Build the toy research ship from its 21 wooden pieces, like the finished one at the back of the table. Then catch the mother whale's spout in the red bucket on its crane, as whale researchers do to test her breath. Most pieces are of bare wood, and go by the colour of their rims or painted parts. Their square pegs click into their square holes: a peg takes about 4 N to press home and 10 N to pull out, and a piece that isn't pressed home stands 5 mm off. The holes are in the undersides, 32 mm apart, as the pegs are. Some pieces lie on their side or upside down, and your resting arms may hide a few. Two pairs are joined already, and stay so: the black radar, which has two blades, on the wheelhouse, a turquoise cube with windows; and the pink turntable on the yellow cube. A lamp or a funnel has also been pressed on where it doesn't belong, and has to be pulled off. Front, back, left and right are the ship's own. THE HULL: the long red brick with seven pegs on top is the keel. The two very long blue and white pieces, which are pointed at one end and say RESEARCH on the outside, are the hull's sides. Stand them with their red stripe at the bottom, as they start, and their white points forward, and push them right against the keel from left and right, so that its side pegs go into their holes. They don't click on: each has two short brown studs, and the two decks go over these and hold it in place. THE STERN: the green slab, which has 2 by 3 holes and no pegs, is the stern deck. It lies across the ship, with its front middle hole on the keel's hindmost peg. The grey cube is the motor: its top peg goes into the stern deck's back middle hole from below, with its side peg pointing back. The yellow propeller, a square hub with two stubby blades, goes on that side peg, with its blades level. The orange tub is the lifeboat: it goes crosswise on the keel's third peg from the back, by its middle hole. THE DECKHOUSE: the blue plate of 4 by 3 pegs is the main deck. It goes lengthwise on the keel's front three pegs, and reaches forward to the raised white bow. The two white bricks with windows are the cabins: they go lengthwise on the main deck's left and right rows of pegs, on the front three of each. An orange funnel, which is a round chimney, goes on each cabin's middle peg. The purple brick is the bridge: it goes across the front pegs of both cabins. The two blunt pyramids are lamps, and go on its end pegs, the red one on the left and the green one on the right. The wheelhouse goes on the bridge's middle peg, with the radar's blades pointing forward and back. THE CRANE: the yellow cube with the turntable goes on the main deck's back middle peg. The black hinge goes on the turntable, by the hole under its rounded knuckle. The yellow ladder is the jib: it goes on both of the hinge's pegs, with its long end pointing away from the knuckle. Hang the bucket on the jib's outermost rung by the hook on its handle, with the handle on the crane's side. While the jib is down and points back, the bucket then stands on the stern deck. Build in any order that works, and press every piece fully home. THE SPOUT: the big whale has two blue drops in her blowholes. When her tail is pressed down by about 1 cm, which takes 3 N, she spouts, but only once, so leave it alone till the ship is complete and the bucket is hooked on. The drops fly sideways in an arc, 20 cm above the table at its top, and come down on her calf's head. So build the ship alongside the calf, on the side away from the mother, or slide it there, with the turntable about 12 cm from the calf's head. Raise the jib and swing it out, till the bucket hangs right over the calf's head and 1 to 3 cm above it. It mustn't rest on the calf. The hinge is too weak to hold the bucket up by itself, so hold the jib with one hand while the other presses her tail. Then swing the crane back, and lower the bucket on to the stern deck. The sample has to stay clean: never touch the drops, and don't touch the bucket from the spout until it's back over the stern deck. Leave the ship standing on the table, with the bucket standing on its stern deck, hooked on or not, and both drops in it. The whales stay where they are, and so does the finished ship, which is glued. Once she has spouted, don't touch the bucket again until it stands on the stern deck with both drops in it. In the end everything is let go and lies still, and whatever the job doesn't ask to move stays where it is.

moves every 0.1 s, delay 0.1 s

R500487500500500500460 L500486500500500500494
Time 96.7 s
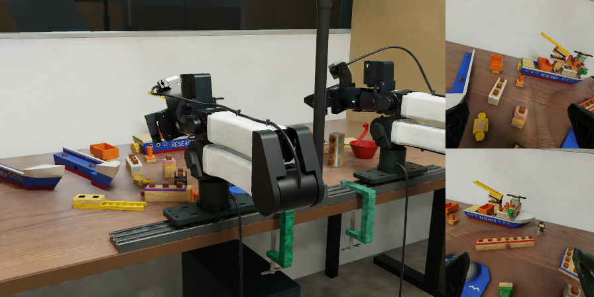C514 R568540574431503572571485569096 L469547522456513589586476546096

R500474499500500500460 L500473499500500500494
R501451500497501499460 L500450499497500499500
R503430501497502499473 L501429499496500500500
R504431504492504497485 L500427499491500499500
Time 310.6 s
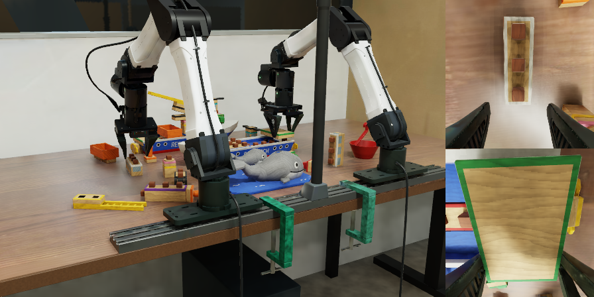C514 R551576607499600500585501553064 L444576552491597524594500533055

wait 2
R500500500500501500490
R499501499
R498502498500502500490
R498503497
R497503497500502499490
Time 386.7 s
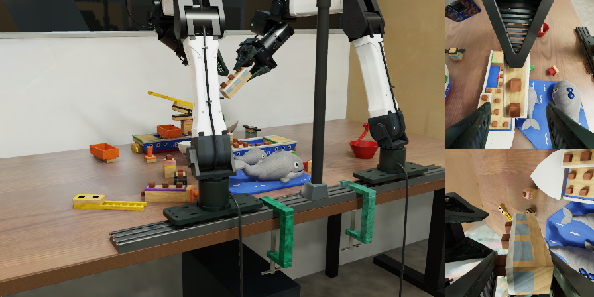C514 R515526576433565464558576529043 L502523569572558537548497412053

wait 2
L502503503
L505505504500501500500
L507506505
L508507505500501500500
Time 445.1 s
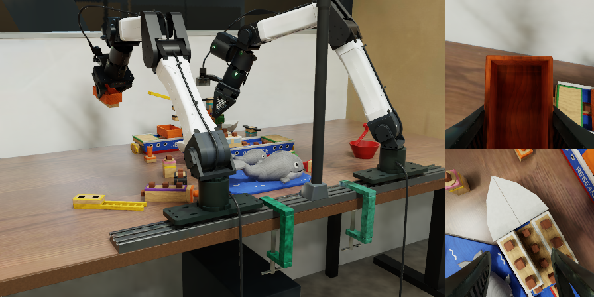C514 R498555584454589503504499600057 L417540598462574555580497560052

R537498516500508495500 L529452507508501503490
R544498518499510494500 L538453509508501502490
R534498516500508495500 L531456506508501503490
R535499514500508495500 L532458506508500502490
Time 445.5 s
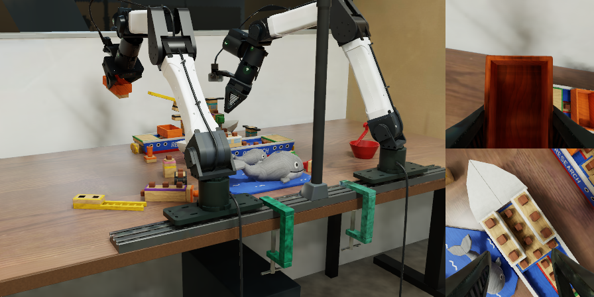C514 R508552590457590507512498599057 L425534602463572558581495558052

R539500512499508495500 L533464505507500501490
R547499515499510495500 L539470508506500500490
R536499512499508496500 L532475505505500500490
R536499509499508495500 L534477504504500500490
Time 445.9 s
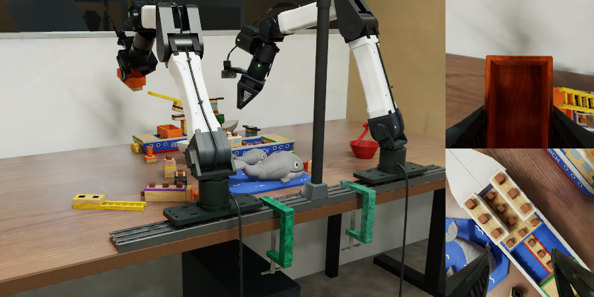C514 R518550596459591511521497598057 L435529606464570562582492556052

R539501507499508495500 L535477502503500499490
R548501509498510494500 L541477503503500499490
R538500507499508495500 L532475502505500500490
R537500505499508495500 L533472503506500500490
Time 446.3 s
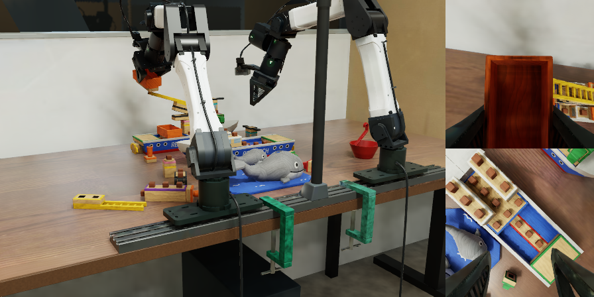C514 R529548600463592515530497595057 L447531609468572561583491555052

R541502503498508495500 L534473500506500500490
R549503504498511494500 L539474501505500499490
R538502503499508495500 L532476499504500500490
R537503500498508495500 L533479498504500499490
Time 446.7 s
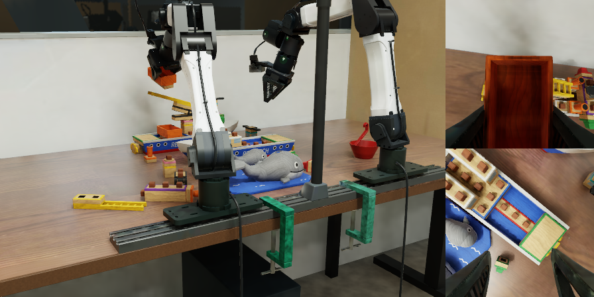C514 R540547602467592518539496592057 L458529612471572563584488553052

R541504498497509495500 L534478498504499499490
R550504498497511494500 L540478497504500499490
R537503498498508495500 L532477496504500500490
R537503495498508495500 L532478495505500499490
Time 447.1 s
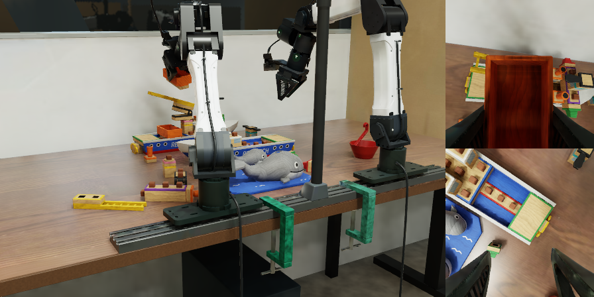C514 R552545604471593521548495588057 L470529613474572564585486551052

R541505493497509495500 L533479494504499499490
R550505492496511494500 L539482493503499499490
R537504493497508495500 L531484493
R535505490497508495500 L531489493502500499490
